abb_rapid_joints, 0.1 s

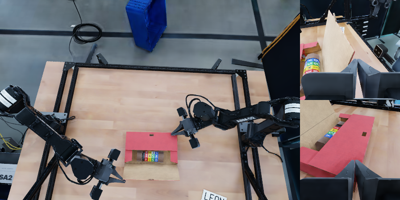R joints -11 90 22 37 -30 -18, -2 -99 67, -31 83 -46, 93 36 1, 0. L joints -38 83 35 24 -17 -7, -214 106 144, -31 -86 -41, -94 33 1, 0. Camera -224 7 992, 38 1 -92, 5 -100 1
T_ROB_R: MoveAbsJ [-11.3,90.4,22.0,36.6,-29.8,-18.0], vmax, fine, tool0;
T_ROB_R: g_MoveTo 0.0;
T_ROB_L: MoveAbsJ [-38.0,83.3,35.4,23.7,-17.1,-7.4], vmax, fine, tool0;
T_ROB_L: g_MoveTo 0.0;

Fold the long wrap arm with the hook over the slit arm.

T_ROB_R: MoveAbsJ [-10.7,89.3,23.0,32.1,-28.1,-18.2], vmax, fine, tool0;
T_ROB_L: MoveAbsJ [-33.6,77.8,34.2,19.7,-14.0,-6.0], vmax, fine, tool0;
